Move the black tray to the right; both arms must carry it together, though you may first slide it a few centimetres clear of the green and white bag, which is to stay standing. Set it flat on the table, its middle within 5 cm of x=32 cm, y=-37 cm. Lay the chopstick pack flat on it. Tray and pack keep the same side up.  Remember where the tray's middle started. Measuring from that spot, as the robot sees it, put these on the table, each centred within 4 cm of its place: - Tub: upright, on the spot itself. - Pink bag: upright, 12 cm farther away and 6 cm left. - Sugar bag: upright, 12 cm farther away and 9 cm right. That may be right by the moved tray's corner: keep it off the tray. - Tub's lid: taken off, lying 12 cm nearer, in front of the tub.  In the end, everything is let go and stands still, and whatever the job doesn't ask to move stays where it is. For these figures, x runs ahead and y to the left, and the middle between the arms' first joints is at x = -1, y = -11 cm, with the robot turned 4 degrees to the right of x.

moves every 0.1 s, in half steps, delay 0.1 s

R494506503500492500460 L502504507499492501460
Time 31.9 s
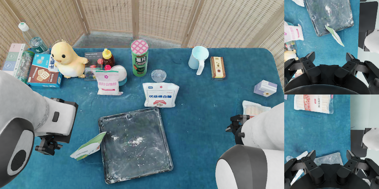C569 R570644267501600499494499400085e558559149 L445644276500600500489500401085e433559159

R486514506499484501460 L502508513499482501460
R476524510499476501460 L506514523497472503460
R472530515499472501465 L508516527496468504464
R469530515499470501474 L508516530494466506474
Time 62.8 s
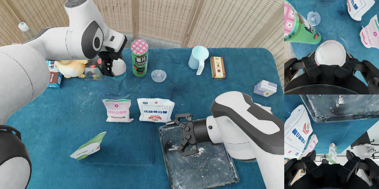C569 R529681279420560494507501400085e563554203 L476677350522597492465500406079e436572248

L504462484499496499490
L505458480499492499490
L505430474500492500490
L505448480
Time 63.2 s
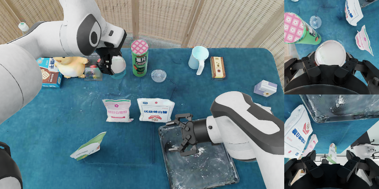C569 R529681279420560494507501400085e563554203 L477667347522597493470500405079e437567242

L511472469499494499490
L513480457500490497490
L516458440501490499490
L508464460501494499490
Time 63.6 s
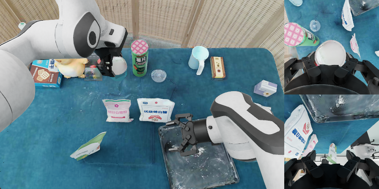C569 R529681279420560494507501400085e563554203 L480659338523597494475500403079e439562234

L509492459499494499490
L515510450499492499490
L521500429501490499490
L516488452503494500490
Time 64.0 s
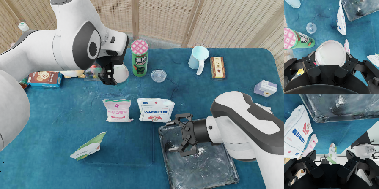C569 R529681279420560494507501400085e563554203 L483658328523597495480499402079e440557224

L510496457500494500490
L513506452499492499490
L521504429501492499490
L515494450503494500490
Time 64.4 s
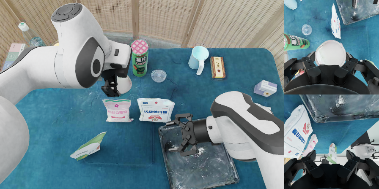C569 R529681279420560494507501400085e563554203 L486658317524597496485499401079e442554213

L512496456501494499490
L513502452499492499490
L518504429500492500490
L516498452503494500490
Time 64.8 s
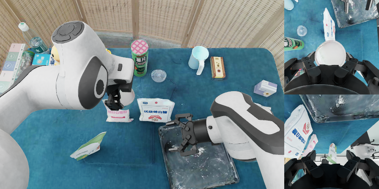C569 R529681279420560494507501400085e563554203 L489658305523597497490499401079e444552202

L513498457501494499490
L512502450499492499490
L518500429500492500490
L515496450501494499490
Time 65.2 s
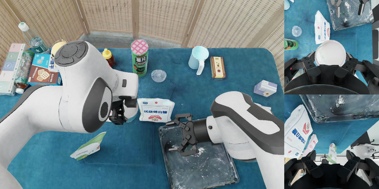C569 R529681279420560494507501400085e563554203 L492658294523597498495499400079e445552192

L512506459501494499490
L512518453500492497490
L520522433501490499490
L513510454503494500490
